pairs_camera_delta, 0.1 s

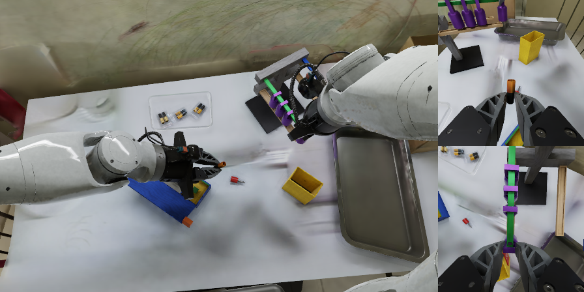R 190 -30 744, -11 21 97, 85 -49 20, 19. L -8 49 795, 75 10 66, 18 92 -34, 9. Camera 864, 2 -35 -94

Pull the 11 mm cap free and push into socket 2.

R: position x=-1 y=-2 z=+1 rotation rx=-0.1 ry=+0.0 rz=-0.1 grip=-19 | L: position x=-4 y=-1 z=+1 rotation rx=+0.0 ry=-0.6 rz=+0.0 grip=-9
